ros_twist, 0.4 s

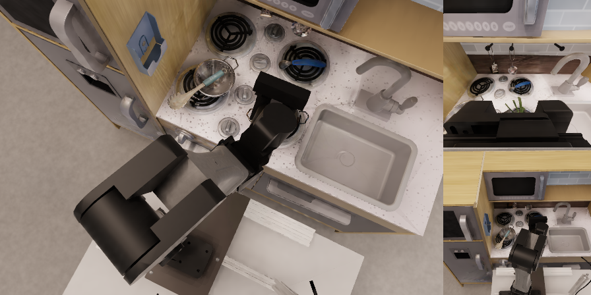R 370 -96 115, 93 1 -37, 1 -100 0, 28. Camera 70 -100 813, 21 10 -97, 42 -91 0

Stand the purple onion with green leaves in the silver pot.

twist: {linear: {x: 0.000, y: 0.007, z: -0.023}, angular: {x: 0.01, y: 0.00, z: 0.00}}
gripper: {position: 0.025}
